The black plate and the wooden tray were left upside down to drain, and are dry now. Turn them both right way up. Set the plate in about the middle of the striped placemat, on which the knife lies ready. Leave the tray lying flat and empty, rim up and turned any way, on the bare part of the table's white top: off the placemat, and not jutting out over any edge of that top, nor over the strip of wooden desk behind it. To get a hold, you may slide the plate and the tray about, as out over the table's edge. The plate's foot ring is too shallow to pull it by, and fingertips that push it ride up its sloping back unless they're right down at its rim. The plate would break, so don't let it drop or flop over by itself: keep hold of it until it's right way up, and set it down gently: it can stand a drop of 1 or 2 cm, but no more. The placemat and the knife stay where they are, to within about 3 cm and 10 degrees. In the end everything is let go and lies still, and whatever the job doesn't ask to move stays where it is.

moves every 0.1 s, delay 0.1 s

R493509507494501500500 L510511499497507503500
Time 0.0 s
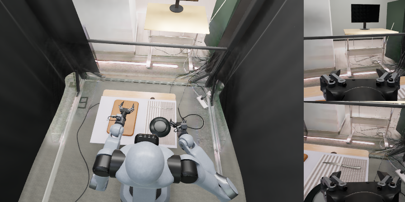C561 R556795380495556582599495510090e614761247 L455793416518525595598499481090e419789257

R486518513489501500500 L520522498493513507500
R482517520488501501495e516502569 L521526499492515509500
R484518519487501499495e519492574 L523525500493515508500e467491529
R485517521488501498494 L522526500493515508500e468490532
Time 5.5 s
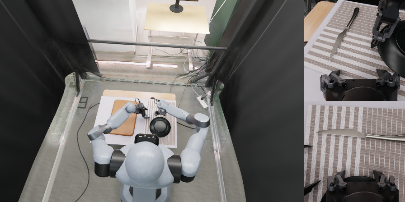C561 R526853407500599515600499503071e589740343 L501852412555581520530503405090e407770328

R501505496 L499503498
R501505496 L499503498
R500505496 L499503498
R500505496 L499502498
R501505496 L499502498
R501505496 L499503498
R499503491 L499503498
R498501487 L499504498
R498502483 L499504498
R498502485e503492502 L499504498
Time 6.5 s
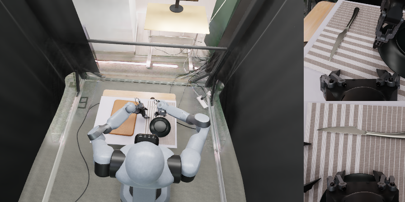C561 R526852404500599515600499503071e590739343 L501852412555581520530503405090e407770328

R499502487e501490504 L499504498
R500502490 L499504498
R500502491 L499504498
R499502490 L499504498
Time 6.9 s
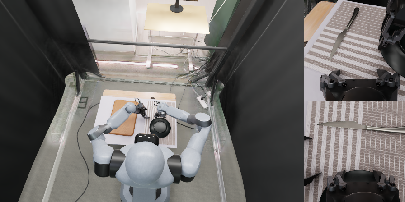C561 R526852402500599515600499502071e592737343 L501852412555581520530503405090e407770328

R499502488 L499504498
R499502488e500493502 L499504498
R499503491e499493503 L499504498
R500502495 L499504498e498497503
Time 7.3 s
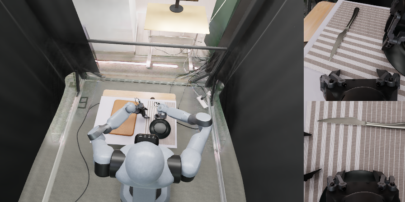C561 R526852399500599515600499502071e592736343 L501852412555581520530503405090e407770328

R499502496 L499504498e498497503
R499502496 L498504498
R499502496 L498504498
R499502496 L498504498
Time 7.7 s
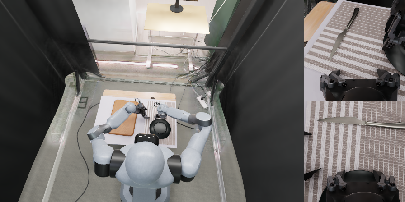C561 R526852399500599515600499502071e593735343 L501852412555581520530503405090e407770328

R499502496 L498504498
R499502496 L498504498
R499502496 L498504498
R500502497 L498504498
R500502497 L498504498
R500502497 L498504498
R500502497 L498504498
R500502497 L498504498
R500502497 L498504498
R500502497 L498504498
R500502497 L498504498
R500502497 L498504498
R500502487 L498504498
R499502476 L498504498
R499502471 L498504498
R500502471 L498504498
R500502471 L498504498
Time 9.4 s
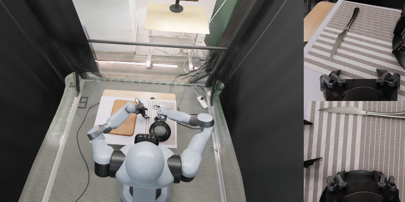C561 R526852391500599515600499503071e596735341 L501852412555581520530503405090e407770328

R500502471 L498504498
R500502471 L498504498
R500502471 L498504498
R500502471 L498504498
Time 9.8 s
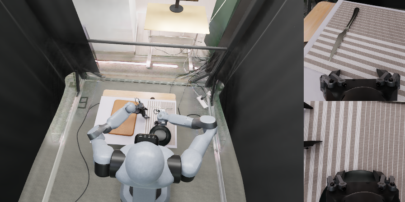C561 R526852381500599515600499503071e600735338 L501852412555581520530503405090e407769328

R500502471 L498504498
R500502471 L498504498e498496504
R501502471e509510487 L498504498e498495504
R501502478e507509489 L498504498
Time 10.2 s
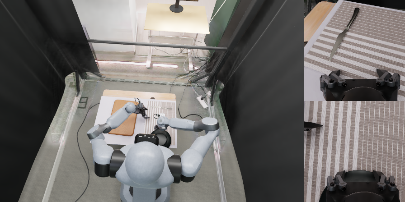C561 R526852369500599515600499503071e603736335 L501852412555581520530503405090e406769329

R500502485 L498504498
R499488497 L493484498
R498473505499499500500 L488464499499499501500
R489469513502497500500 L484462512501492499500
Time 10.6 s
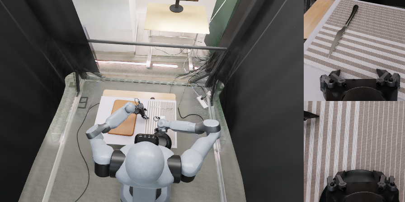C561 R526850365501599512600499504071e605737333 L498851410553583518530502405090e404768328

R482473514504496501500 L483469523502487497500
R485484507502497501500e497501502 L487486513501491498500
R482488506503496501506e494505503 L485490515501490499500
R474490503504494501506 L481489520500486499500e493498495
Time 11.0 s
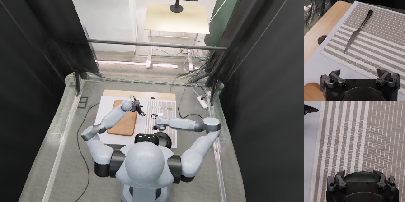C561 R520842368500599515600499509072e603735336 L490842417549583527545503411090e398765326

R477491501503495501500 L483490518501489499500e492496498
R476493502504494501505 L482490518501489499500
R470494502505493501500 L479488522501486498500
R473495499503494502500 L479491519501490501500
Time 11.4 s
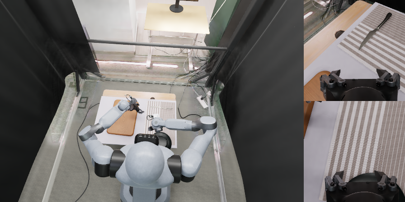C561 R508839366496598519598500520079e597737339 L479840425543582537563502422090e394762326

R475496500503494501505e486510505 L482492517501489500500e490481509
R470497500504493501500e482512507 L478492521501486500500
R472497499503495502500 L481493518501490500500
R476498501503496501500 L483494518501489499500
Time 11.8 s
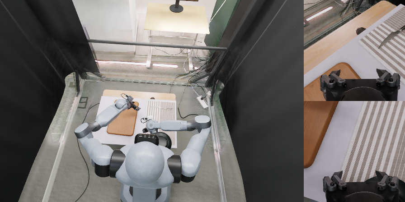C561 R499839364493597522596501528083e591740342 L471839431537583543573503432090e390756328

R471499502504494500500 L476495522501485499500e497493504
R475499500503495501500 L480494518501489500500e496490505
R476501501503496501500 L480495519501489500500
R471502501503495501500 L477496522501485499500
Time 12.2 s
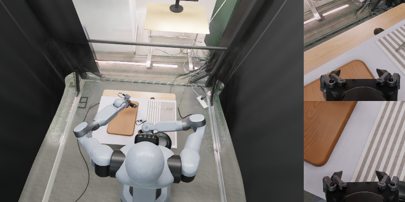C561 R488839363491597524593500536084e583743345 L462839437528582549584503446090e389754329

R474501500502496501500 L482497518500488499500
R476502501503496501500e482512501 L483499517500489498500e501493508
R471503501504495501500e478515501 L477499521501486499500e502492509
R474501499502496501500 L478498519501488500500
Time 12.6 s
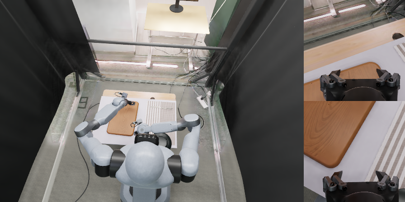C561 R475841360487595527590500544084e574747347 L450840445517582554594503466090e390754330

R476501501502496500505 L482499518501489499500
R475502503503496500505 L482498520501488499500e505495509
R475502500503496501500e482513497 L481500517500488499500e504492511
R487501503e493512495 L490496512501494500500
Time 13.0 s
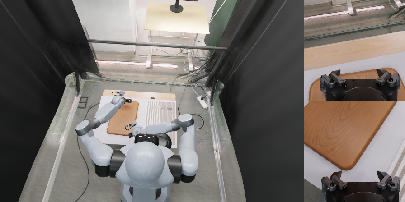C561 R465842359485595529586499550088e566750348 L441842451508583556598503482090e392754332

R489500502501500501500 L494496511501495499500
R488499504502499501500 L493498511501494499500
R487499503 L493496512501494499500e502491509
R490500503501499500500 L495496510501495499500e501488510
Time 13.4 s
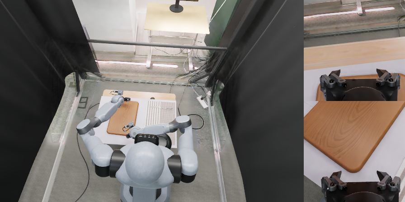C561 R461842358483594529585499552088e562754346 L437843454504583556599502489090e393752334

R491500503502499500500e495510495 L494495509501496500500
R493500503e497511494 L494497507501496499500
R493500502500500501500 L497496508501496499500
R492498505501499501500 L498496508501496499500e502491508
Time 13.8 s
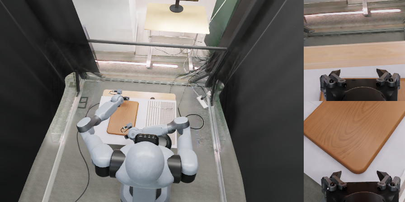C561 R458843357483594529584499554088e560756345 L433843456500582557600504494090e393750336

R493498505 L499496507501497499500e501489509
R495498504 L498495506
R498499504 L499496504
R499499505 L502495503
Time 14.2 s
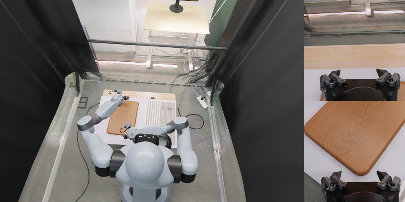C561 R456843357482594530584499555088e559756345 L433843457499582557600504497090e394748338

R499498505 L503495503
R499498504 L503495503
R499498503e502503497 L502496503
R500499503 L501497502
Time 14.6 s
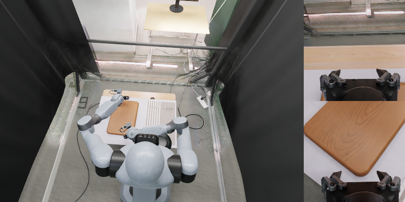C561 R456843358482594530584499554088e559756345 L433842457499582557600503497090e394748338

hold
R502500501
hold
hold
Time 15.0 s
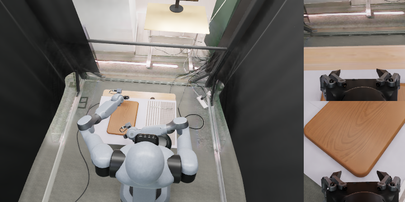C561 R456843358482594530584499554088e559757345 L433842457499582557600503497090e394748338

hold
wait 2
R500515500 L500515500
R501529501 L501530500
R504524499 L500528496
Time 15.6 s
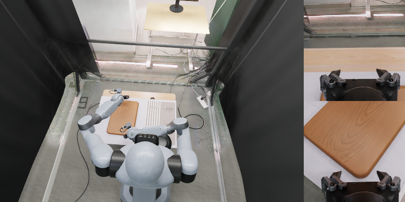C561 R456848359482593530584499554088e559759344 L434845459500581559600502497090e395749339

R502515500e501512491 L498521495
R498513502e500513490 L498516498
R497510503 L499513491
R494503508 L498508485e492497497
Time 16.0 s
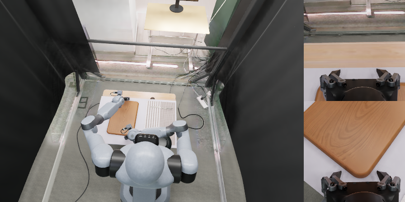C561 R457853359483594530584498554088e559762341 L433851457500581558600503497090e397751339

R496499508500496500500 L492503487498496500500e491495497
R504500507500493500500 L486502491498494501500
R512501508501490500500 L478502491498491500500
R514500505501487500500 L471503488497487500500
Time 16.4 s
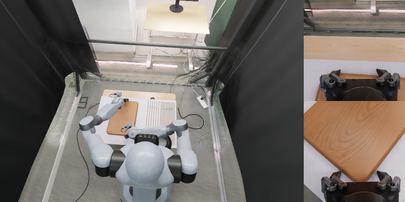C561 R456853361479594528578499562088e560759343 L428851454495582557600502506090e395750337

R516500506500486499500 L467505482496486500500
R516500506500486499500 L469505479496486499500
R512500506501491500500e508474514 L478505483497490500500
R512500506501491500500e505471515 L481506481497491500500
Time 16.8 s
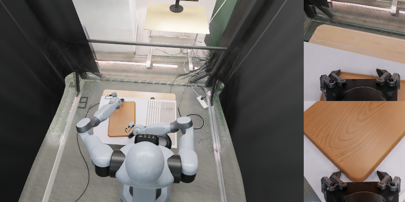C561 R461853362474594524566500575089e566753346 L416851449485584552597502524090e391751334

R513500506501487499500 L478506476497488499500
R512500507501490499500 L479506478497491500500
R511500507501491499500e500474511 L481507476496491499500
R511500506501488499500e498469514 L479507472496488498500
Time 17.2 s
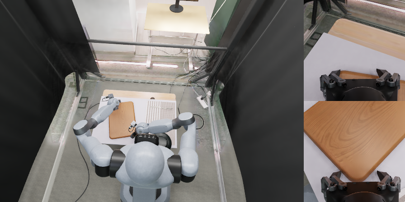C561 R465853363470593519553500585089e568743350 L406850442478586546591502540090e387751330

R510500508501490499500 L481507475497490499500
R509501507500490499500 L483505476497491499500
R509501507501488499500 L481503471497489499500
R509500508501491499500e494476509 L480504473497490500500
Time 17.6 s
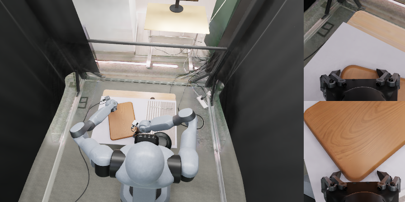C561 R467853364467593514539500592089e568735354 L399851433473588540585502553090e384751326

R508501508501491499500e492475509 L484505472497491499500
R508501509501488499500 L483505468497489498500
R508501509501490499500 L483505469497490499500
R507500510501491499500 L485505468497491499500
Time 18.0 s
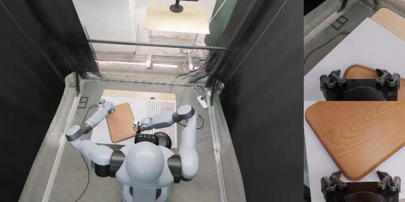C561 R470853366466594508522500598089e565726356 L390851421468589532574502568090e379749319

R505500509501489500500 L486505465497490499500
R504500510501490500500 L485505465497490499500e491502481
R504500510501490499500 L488506465497490498500e491502480
R503500510502489499500 L489506462497489498500
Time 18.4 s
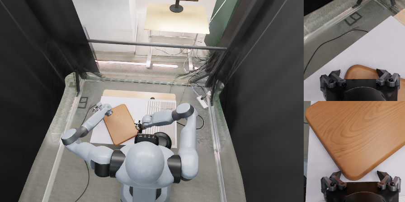C561 R471853366465593503508500600089e564723358 L384851411466590527564501577090e375748314

R502500510502490500500 L489506463497490498500
R501501509501490500500e497500500 L491506462497491498500
R501501510501490500500e498503500 L491506459497490498500
R500500508501491500500 L491506459497490498500
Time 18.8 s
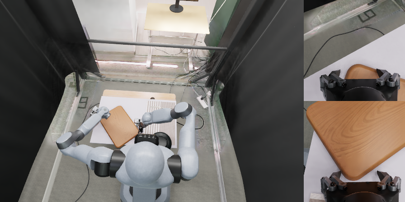C561 R471853368464593497490500599090e560720358 L378851396465592519548500588090e370745306

R499500508501490500500 L493507458496490498500
R497500507501489500500 L494507456496490498500
R497500508501490500500e498508499 L494507455496490498500
R496500508501490499500e501513498 L496507454496490497500
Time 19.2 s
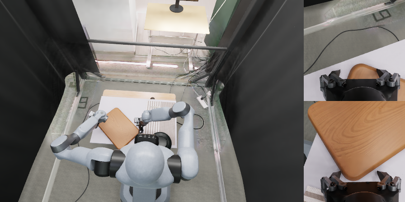C561 R470853369466594491473499596090e557720359 L374851382465593512533500594091e366740299

R494500506501491500500 L497507454497491497500
R492499506501490501500 L497507453497491498500
R495499504501494501500 L501508467496495498500
R495500505501494500500e502513497 L503508466496495498500
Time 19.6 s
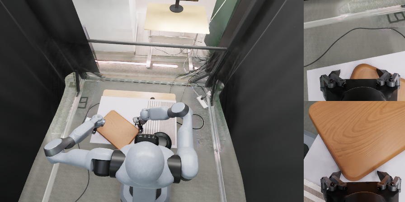C561 R469853370467593487462499593090e556723359 L371850371465594508522500598091e362734294

R493500504501491500500e501517497 L503508457496491497500
R492499503500494501500 L502508458496493497500e495493484
R493499502500495501500 L503509464496495498500e497497486
R493500501500494500500 L504509465496495498500
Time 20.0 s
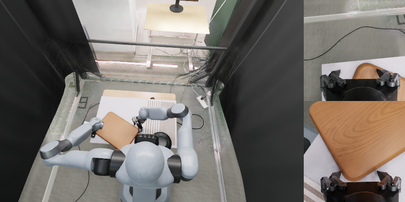C561 R467853370468594484453499588090e556726358 L371850361467594505511499599091e360730289

R500479504500497500500e513500499 L500488473497497498500
R507457507501501500500e530489498 L496468480498500498500
R511459504500509502500 L501468492507502498495
R513472498500513501500 L510479491513504496500e496445497
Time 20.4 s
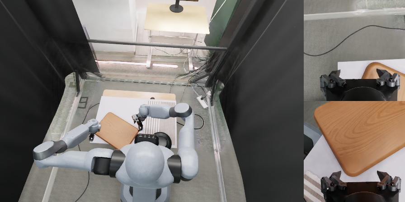C561 R469843373469594485453498588090e562725357 L370843354470595504507498600090e358719286

R519483494499517500500 L517491478512507499493
R509489496500510501500 L510496483507504498495
R501496496 L507501488502500494500
R506494497500508500500 L507496494509500493500e499495466
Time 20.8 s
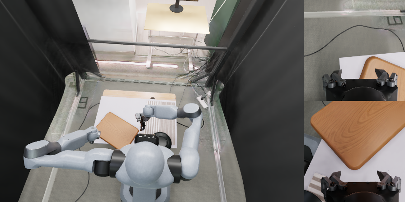C561 R474837372466594491469498595089e574722355 L375839349472594519514485598083e357704283

R516490498500517500495 L515494488516501492500e500489456
R520487495499519501495 L523494479520503490500e502486452
R518487492499518501495e528492489 L528494474519504490492e504487458
R517487492499518501500e519476494 L522495473516503493492
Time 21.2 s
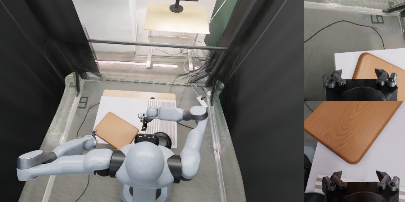C561 R482833372464593500496499600085e585723350 L380835345483588544515458589080e358699270

R520488493500518501500 L520495479516504494491
R522490494501518501500 L518498476515504494494
R521491490500518501500e523491487 L517500475515504494493e501507487
R519491490500518502500e523493485 L516502474515504495495e500515489
